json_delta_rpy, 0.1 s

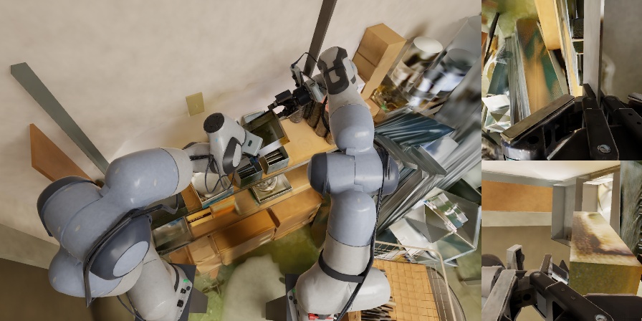R 632 -76 343, -32 82 -48, 28 -40 -87, 88. L 475 -27 264, 28 -41 -87, 92 39 11, 5. Camera -84 13 1117, 53 2 -85, 8 -100 2

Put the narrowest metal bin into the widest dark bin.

{"left": {"grip": 0.01}}
